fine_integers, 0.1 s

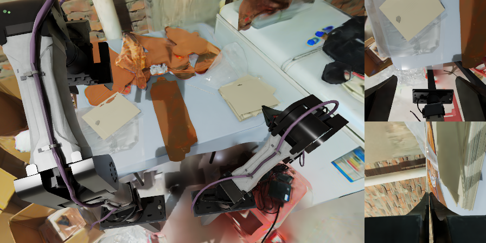R 298 -381 88, 99 1 -14, -14 5 -99, 1. L 271 195 323, 49 0 -87, 1 -100 0, 87. Camera -118 1 717, 53 -6 -84, -13 -99 0
29842,-38143,8782,-12715,13275,-10934,143,27119,19487,32344,30344,147,8033,8700

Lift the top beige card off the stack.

32213,-32691,12684,-12684,12943,-11472,0,27116,19486,32345,30344,147,8032,8700
